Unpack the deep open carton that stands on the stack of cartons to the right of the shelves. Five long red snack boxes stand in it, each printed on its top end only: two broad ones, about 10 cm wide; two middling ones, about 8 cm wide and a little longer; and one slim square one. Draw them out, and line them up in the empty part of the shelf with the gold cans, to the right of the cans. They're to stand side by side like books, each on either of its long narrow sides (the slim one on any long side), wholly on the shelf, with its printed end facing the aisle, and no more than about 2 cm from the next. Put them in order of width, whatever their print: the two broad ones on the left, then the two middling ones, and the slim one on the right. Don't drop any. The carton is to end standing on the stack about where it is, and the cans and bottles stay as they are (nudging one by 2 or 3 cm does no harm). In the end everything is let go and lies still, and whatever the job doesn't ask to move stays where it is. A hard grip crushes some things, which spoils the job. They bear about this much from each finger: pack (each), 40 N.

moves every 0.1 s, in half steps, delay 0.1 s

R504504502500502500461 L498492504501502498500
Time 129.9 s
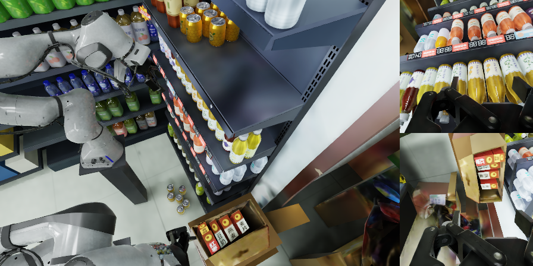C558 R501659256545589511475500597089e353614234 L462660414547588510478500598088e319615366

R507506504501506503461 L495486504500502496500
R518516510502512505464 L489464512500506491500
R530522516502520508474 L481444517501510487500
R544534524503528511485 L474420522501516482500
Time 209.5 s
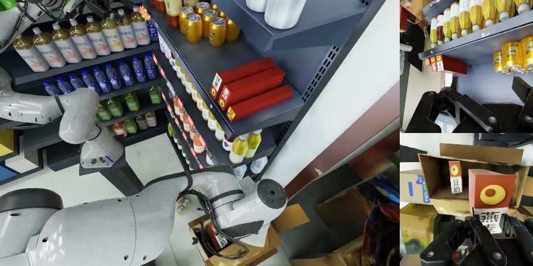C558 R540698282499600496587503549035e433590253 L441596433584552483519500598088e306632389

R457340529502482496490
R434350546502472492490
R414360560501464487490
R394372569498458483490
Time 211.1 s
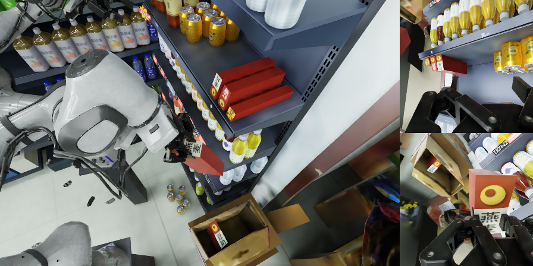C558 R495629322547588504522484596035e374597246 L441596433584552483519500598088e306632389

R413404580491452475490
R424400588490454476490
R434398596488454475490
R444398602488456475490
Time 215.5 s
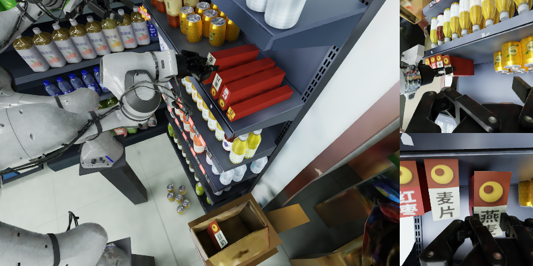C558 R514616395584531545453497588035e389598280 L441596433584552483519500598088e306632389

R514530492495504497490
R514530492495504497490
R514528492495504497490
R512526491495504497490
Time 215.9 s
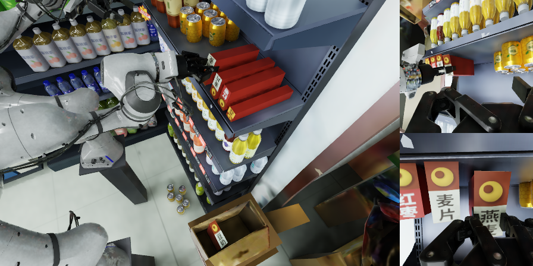C558 R514617395584530545454498589035e388598280 L441596433584552483519500598088e306632389

R509518491
R506508494
hold
R500496500
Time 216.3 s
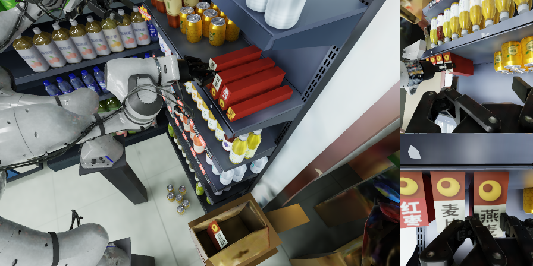C558 R516621394585530543455500589035e387599283 L441596433584552483519500598088e306632389

R499494502
R499494502
R499494502
R499494502
R499494502
R499494502
R499494502
R499494502
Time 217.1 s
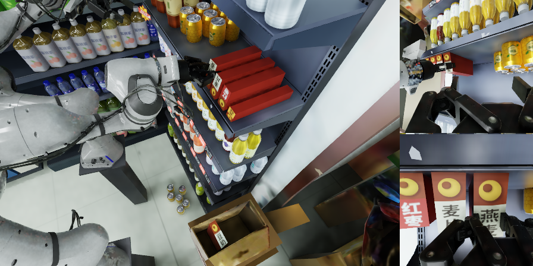C558 R516621394585530542455500590035e387600283 L441596433584552483519500598088e306632389

R499494502500498500515
R499494502500498500515
R494492494500498500515
R487492486500498500509
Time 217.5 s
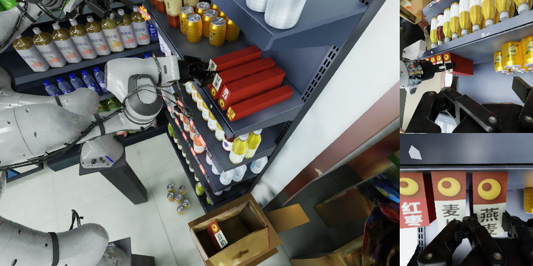C558 R516620394585530543455500590046e387600282 L441596433584552483519500598088e306632389

R478496479
R471504473
R465512467
R463516464494500503500
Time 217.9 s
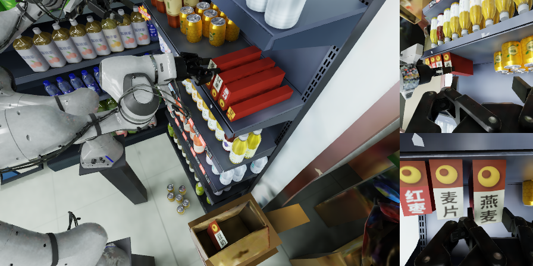C558 R514616392585528544455498589050e385599280 L441596433584552483519500598088e306632389

R452512458494502503500
R443510455495502502500
R438510447494504503500
R434512441494506503500
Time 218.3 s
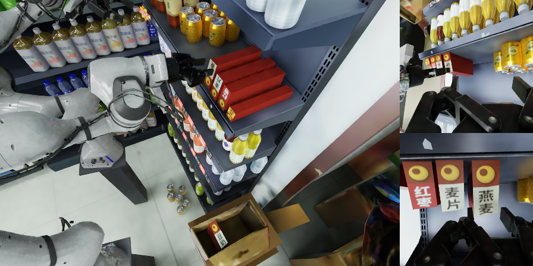C558 R507613388584529546453497588050e381598274 L441596433584552483519500598088e306632389

R443520430493510508500
R453528424494514511500
R474542419495518513500
R488552418496520516500
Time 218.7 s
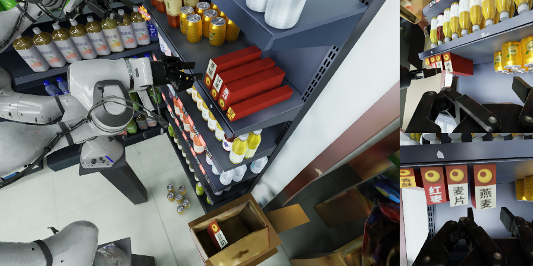C558 R500612382584531544455495589050e375599266 L441596433584552483519500598088e306632389

R502558417497520519500
R509560418497520519500
R510560419497520519500
R510560419498520520500
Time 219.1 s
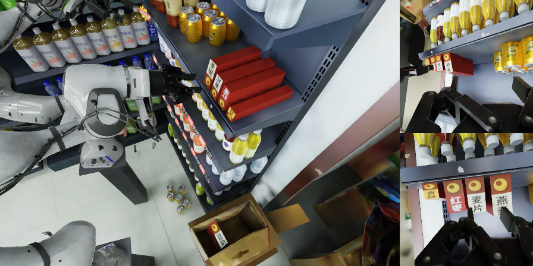C558 R500617371585537536465490593050e372599261 L441596433584552483519500598088e306632389

R511564413499522522500
R511566406498522524500
R511568401499524527500
R508566406500522525500
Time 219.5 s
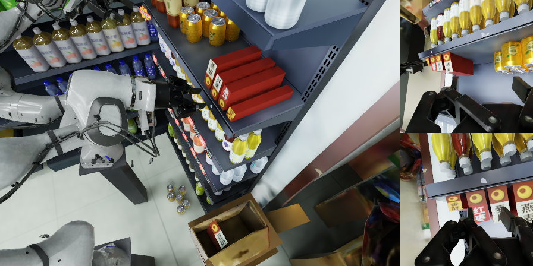C558 R504623360584545528476485596050e371599258 L441596433584552483519500598088e306632389

R506564414498520524500
R507564413498520524500
R507566408497522526500
R507568404499522527500
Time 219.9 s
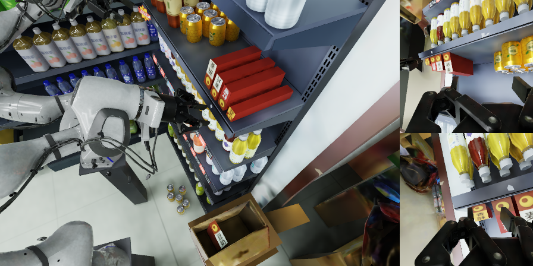C558 R507629348582554521489480597050e371599254 L441596433584552483519500598088e306632389

R501556428498516520500
R498554433497514519500
R497554435497514519500
R499556427497516521500
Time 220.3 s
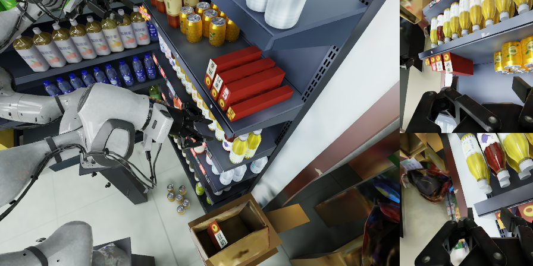C558 R510635338578561515500477597050e371599253 L441596433584552483519500598088e306632389

R501556423499516522500
R502556421499516522500
R500558420498516524500
R499560422498516524500
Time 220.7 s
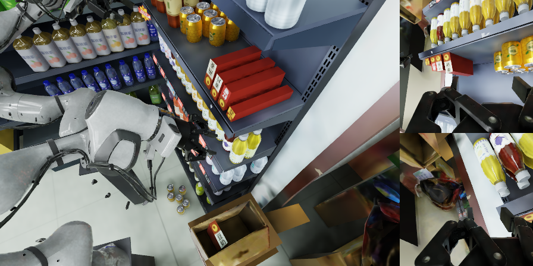C558 R513639328573567510510475596050e372598251 L441596433584552483519500598088e306632389

R500560425498516524500
R499562427500516525500
R500564429500516525500
R504568431500516525500
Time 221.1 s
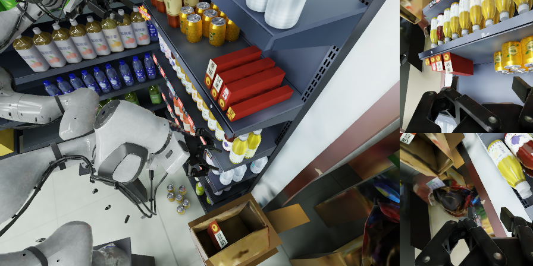C558 R515645318567574505521474594050e372598250 L441596433584552483519500598088e306632389

R504570434499516527500
R506574435501518528500
R508576436501518528500
R507578438501520528500
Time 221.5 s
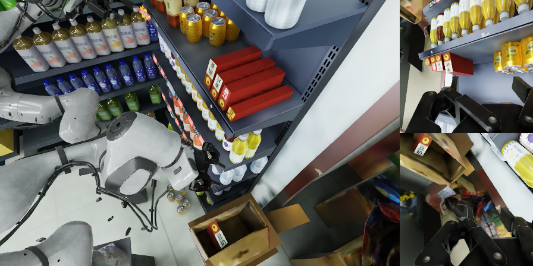C558 R517651309560580501532474591050e375597250 L441596433584552483519500598088e306632389

R506580439501520528500
R506580444502520529500
R505582446502520529500
R503584449502522529500
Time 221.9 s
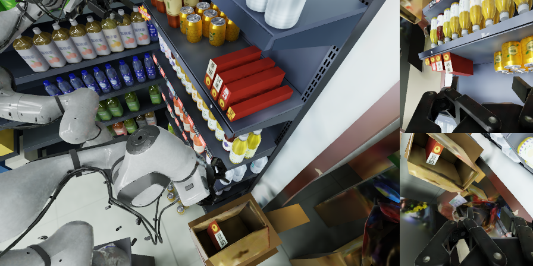C558 R520659301552585498542476587050e378595251 L441596433584552483519500598088e306632389

R502586451502522530500
R499588456503524531500
R500588459503524531500
R501588464504524530500
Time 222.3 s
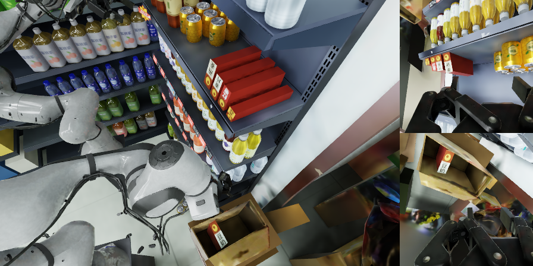C558 R522670293541591496554479581050e386592253 L441596433584552483519500598088e306632389

R502586467504524530500
R501586469503524531500
R500584470503524531500
R502584471503524531500
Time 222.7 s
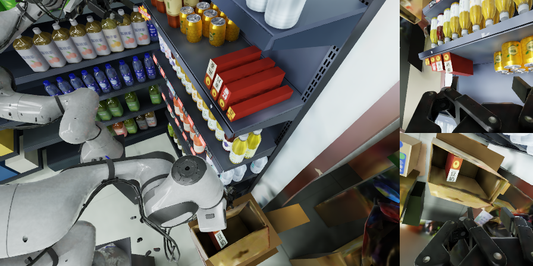C558 R523679288531595495564483575050e393590254 L441596433584552483519500598088e306632389

R502584471503524531500
R501584473503522531500
R501584473505522532500
R499584477504522530500
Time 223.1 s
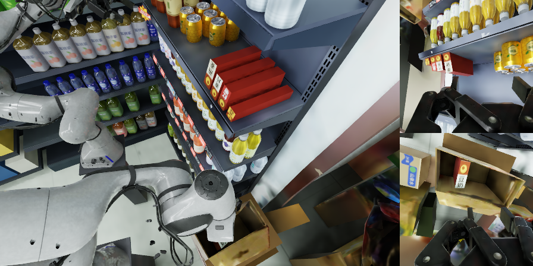C558 R525691282519598495574489566050e404588255 L441596433584552483519500598088e306632389

R498584478503520527500
R495586484503518524500
R496586486503516524500
R497588489503514520500
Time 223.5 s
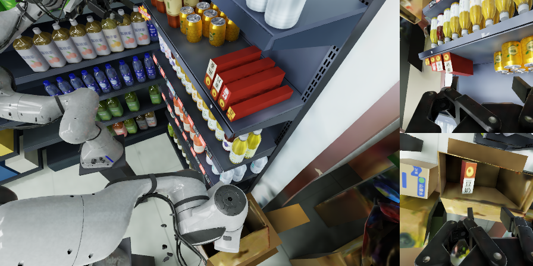C558 R526702278508600496581496559050e415588254 L441596433584552483519500598088e306632389

R499590490502512517500
R498592492501510514500
R497592494500508512500
R496592495499506511500
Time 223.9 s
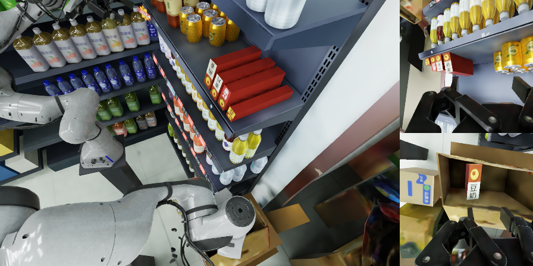C558 R526713276501600498584500554050e425589253 L441596433584552483519500598088e306632389

R494592494498504508500
R492592493496504507500
R490588492496502507500
R488574493495502504500
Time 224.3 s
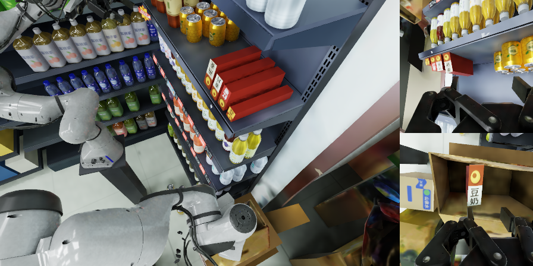C558 R527724276498600500585502552050e434591253 L441596433584552483519500598088e306632389

R488564493495500504500
R487556495
R484550496
R484546496
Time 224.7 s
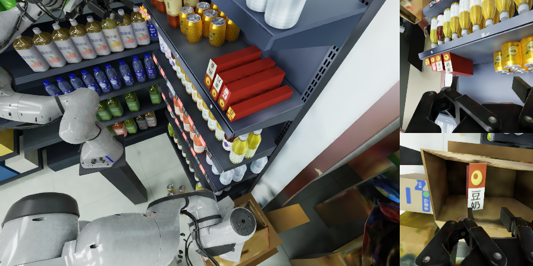C558 R527732276497600500586502551050e440593252 L441596433584552483519500598088e306632389

R484542496
R484534496
R483532498
R483532498
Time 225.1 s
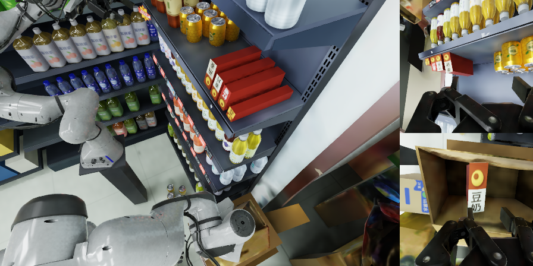C558 R527736275497600500586502551050e443594252 L441596433584552483519500598088e306632389

R481534497
R481534497
R480528498
R480524498
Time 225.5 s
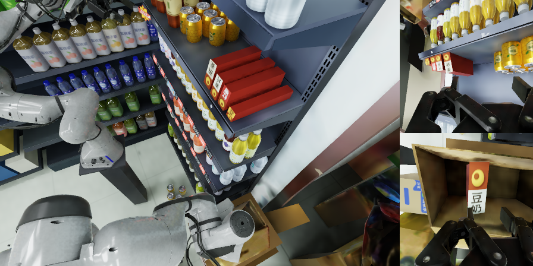C558 R527738275497600500586502551050e445594251 L441596433584552483519500598088e306632389

R482520499
R482518499
R482516499
R482514499
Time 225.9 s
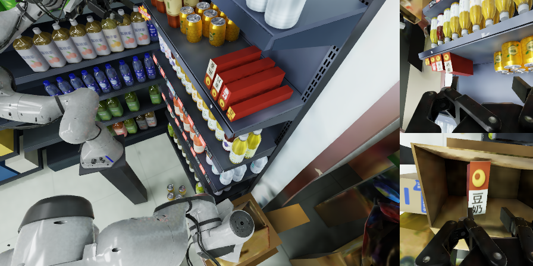C558 R527739275497600499586503551050e446595251 L441596433584552483519500598088e306632389

R486510501
R493506501
hold
hold
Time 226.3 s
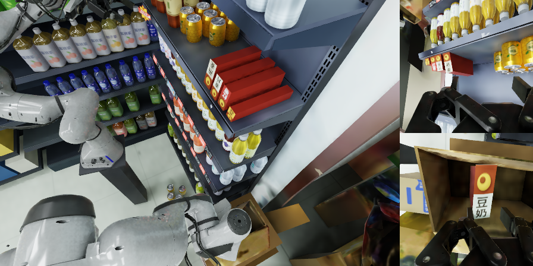C558 R525741275496600498585505552050e446595252 L441596433584552483519500598088e306632389

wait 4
R495504497500500500493
R491510495499500497493
R491526495499500497495
R491536495
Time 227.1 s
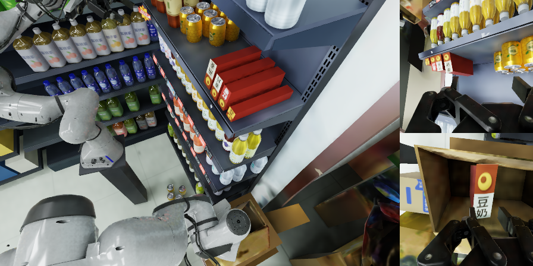C558 R525741275497600497585504552043e446595252 L441596433584552483519500598088e306632389

R494534499
R497534501
R499532502
R500530500
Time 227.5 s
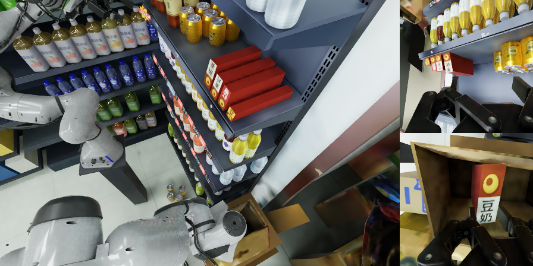C558 R523745274498600497585504552043e449596252 L441596433584552483519500598088e306632389

R502524501
R502522501
R502520501
R504520502
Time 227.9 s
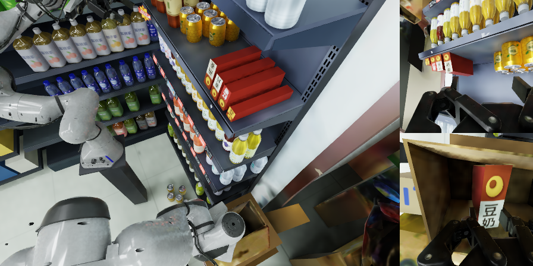C558 R523749274497600497585504552043e452598252 L441596433584552483519500598088e306632389

R504520502
R504516500
R504510500
R504506500
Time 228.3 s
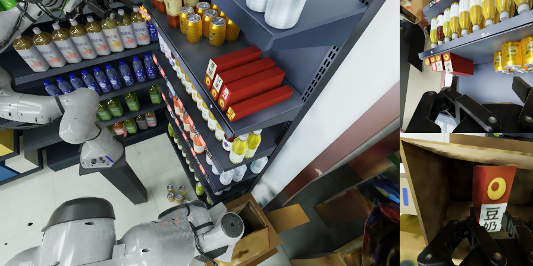C558 R523752274498600497585503552043e454599252 L441596433584552483519500598088e306632389

R504504500
R506502501
R506502501
R506502501
R506502501
R504502500
hold
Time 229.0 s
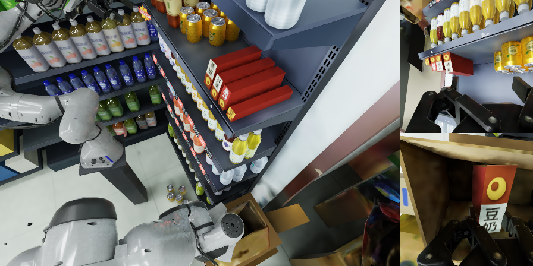C558 R523752274498600497586503552043e454599252 L441596433584552483519500598088e306632389

hold
hold
hold
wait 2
R498498499499500502460
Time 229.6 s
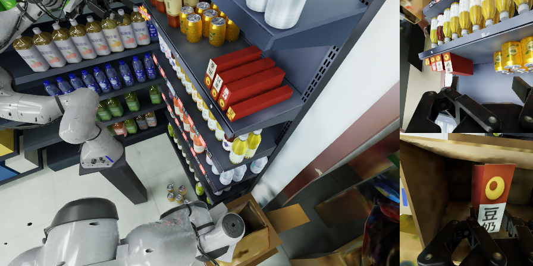C558 R524753274498600497586503552043e455600252 L441596433584552483519500598088e306632389

R498498499499500502460
R498498499499500502460
R498498499499500502469
R497500501499500502474
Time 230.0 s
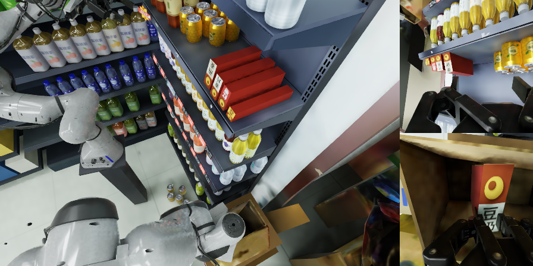C558 R524753274498600497586503552026e455600252 L441596433584552483519500598088e306632389

R497500501499500502474
R497490501499500502474
R498480499
R500450500
R502420501
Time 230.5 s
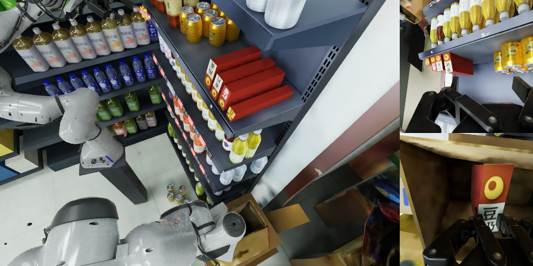C558 R524752274497600497586504552026e455600252 L441596433584552483519500598088e306632389

R504380505
R503348506
R500330504
R496324503
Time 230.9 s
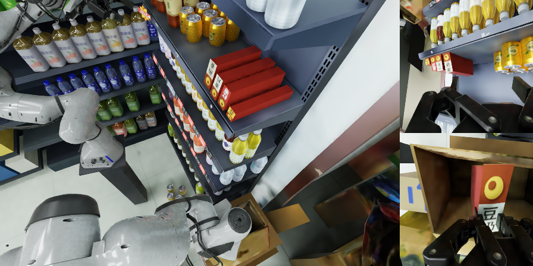C558 R525739275496600496586506550026e446595252 L441596433584552483519500598088e306632389

R495326502
R492332502505496498490
R493336505505496498490
R493338508505496498490
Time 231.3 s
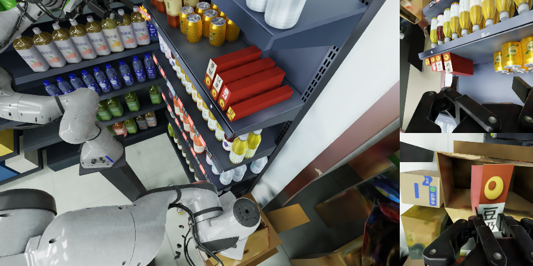C558 R526718275496600495586506550026e431590253 L441596433584552483519500598088e306632389

R492340514506496497490
R492340518506494497490
R481344531505486491490
R471348544504482489490
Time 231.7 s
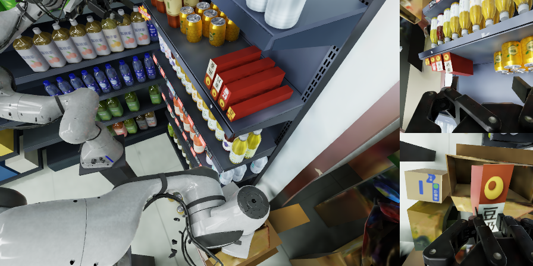C558 R526692275498600494586505551026e417588253 L441596433584552483519500598088e306632389

R451362564502472483490
R436372579499464477490
R421386589498458471490
R413394592497454469490
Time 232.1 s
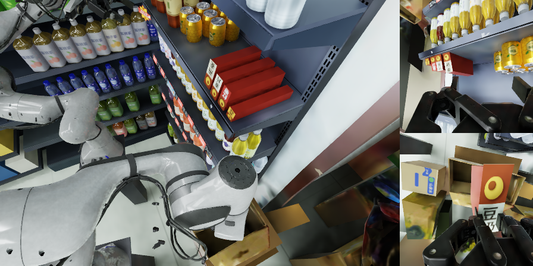C558 R522675282505600493581500559026e406588253 L441596433584552483519500598088e306632389

R406404588495452468490
R406408583495452468490
R408410580496452466490
R411410579494452465490
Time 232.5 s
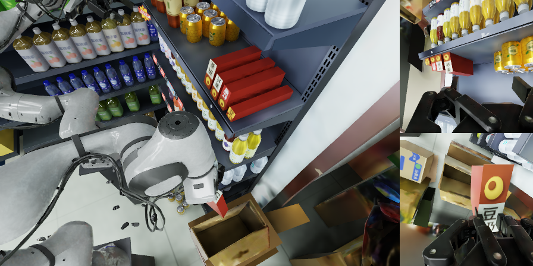C558 R511658298522597493565491576026e388591251 L441596433584552483519500598088e306632389

R413412580494452465490
R417412580494452465490
R421412582492452464490
R427410583492452464490
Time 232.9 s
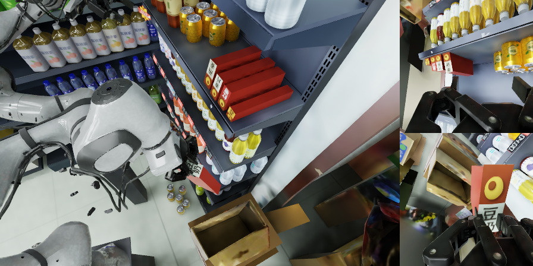C558 R496642313540591498541484590026e373598245 L441596433584552483519500598088e306632389

R432408586491452463490
R438402592492450461490
R444398597492452461490
R449396602491454463490
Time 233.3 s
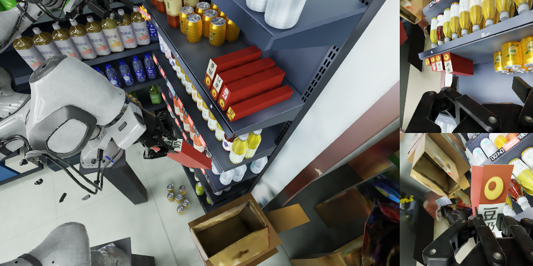C558 R483630326554584505517483597026e365603240 L441596433584552483519500598088e306632389

R454394609492456464490
R458392614491456466490
R462392618491458467490
R465392622492458468490
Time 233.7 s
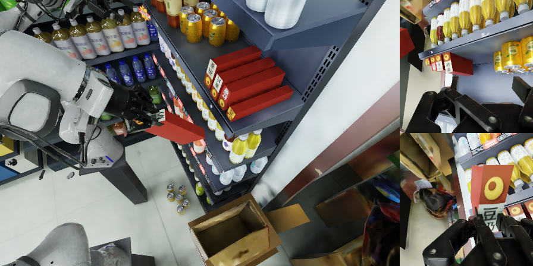C558 R473615340565574514495485599026e363604238 L441596433584552483519500598088e306632389

R470394630491460470490
R476394635492462473490
R481394638491464475490
R487392641493466476490
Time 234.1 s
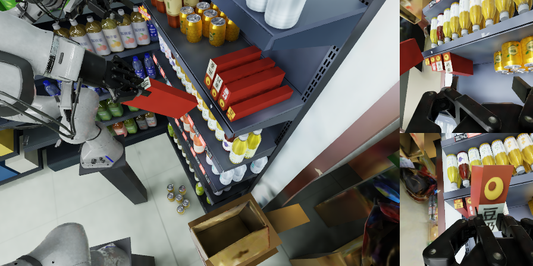C558 R465601355572566524477490597026e366602241 L441596433584552483519500598088e306632389

R498400633494470478490
R502408625494472481490
R515426613496476482490
R525438605496478482490
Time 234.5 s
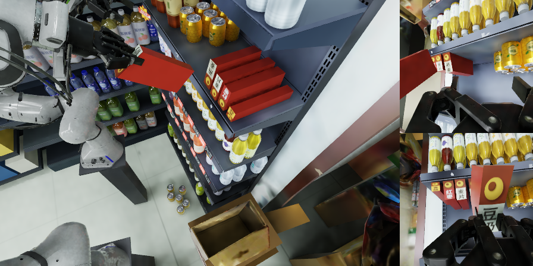C558 R462589371574560531465495594026e372598249 L441596433584552483519500598088e306632389

R541458596498482483490
R553472591499484481490
R563488580501486482490
R568500572502488483490
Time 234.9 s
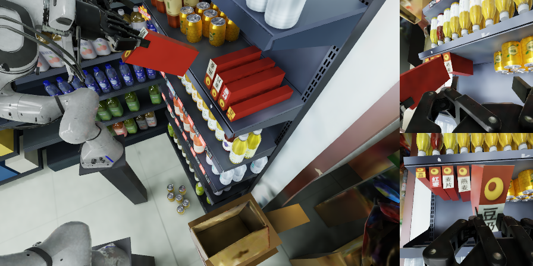C558 R466585382576555535460498591026e378595255 L441596433584552483519500598088e306632389

R568508563504490484490
R569514556506492485490
R573524554507492483490
R579532552507494483490
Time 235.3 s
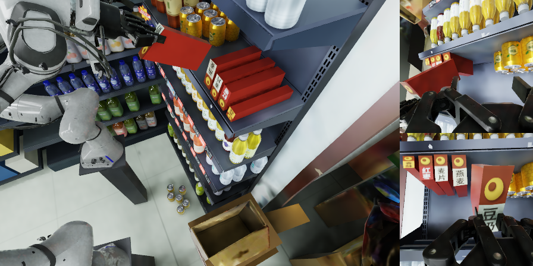C558 R476587389578550537457499590026e382594260 L441596433584552483519500598088e306632389

R583538552505494482490
R563528544504494484490
R559526542505494487490
R555522541506494485490
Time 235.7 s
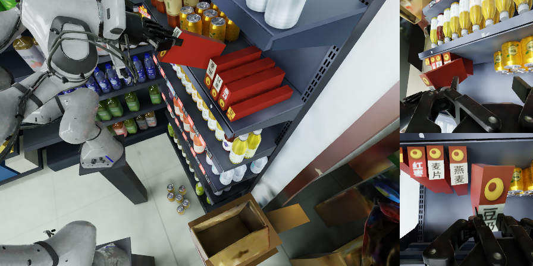C558 R487593394580545538457499590026e386594265 L441596433584552483519500598088e306632389

R558526543506494485490
R563532544506494485490
R564538542505494487490
R563542539505494487490
